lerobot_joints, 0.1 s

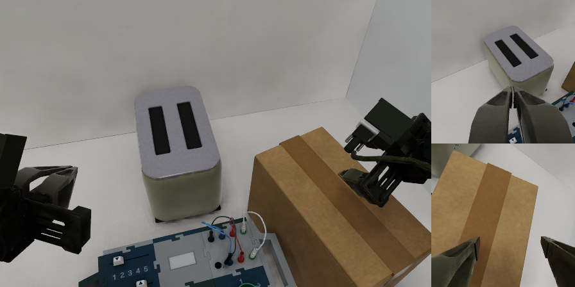R joints -2 -43 52 12 38 -46, 283 -295 284, 65 8 -75, 47 -83 32, 68. L joints -28 -45 48 9 23 -7, 282 147 383, 79 -39 -46, -48 -88 -7, 0. Camera -17 25 747, 64 -15 -75, -23 -97 0
{"right_j1.pos": -1.8, "right_j2.pos": -42.6, "right_j3.pos": 51.6, "right_j4.pos": 11.6, "right_j5.pos": 38.3, "right_j6.pos": -45.6, "right_grip.pos": 100, "left_j1.pos": -28.3, "left_j2.pos": -44.7, "left_j3.pos": 48.3, "left_j4.pos": 8.7, "left_j5.pos": 22.6, "left_j6.pos": -7.3, "left_grip.pos": 0}

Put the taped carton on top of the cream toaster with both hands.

{"right_j1.pos": -6.8, "right_j2.pos": -38.0, "right_j3.pos": 44.7, "right_j4.pos": 14.5, "right_j5.pos": 47.9, "right_j6.pos": -59.5, "right_grip.pos": 100, "left_j1.pos": -34.7, "left_j2.pos": -36.8, "left_j3.pos": 42.1, "left_j4.pos": 12.0, "left_j5.pos": 25.4, "left_j6.pos": -7.7, "left_grip.pos": 0}
